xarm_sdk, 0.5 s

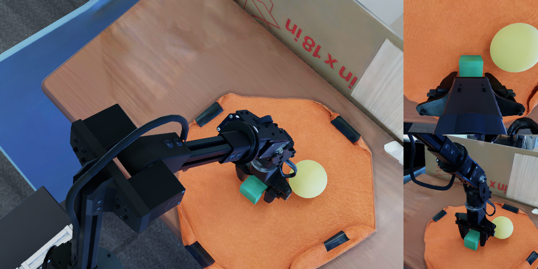R 274 -36 20, -1 0 -100, 9 -100 0, 43. Camera 24 -183 835, 27 29 -92, 73 -68 0
arm.set_servo_cartesian([273.8, -36.1, 20.2, 179.8, 0.3, 5.3])
arm.set_gripper_position(660)

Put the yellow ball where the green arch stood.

arm.set_servo_cartesian([280.1, -38.5, 57.8, 179.1, -2.5, 5.7])
arm.set_gripper_position(663)
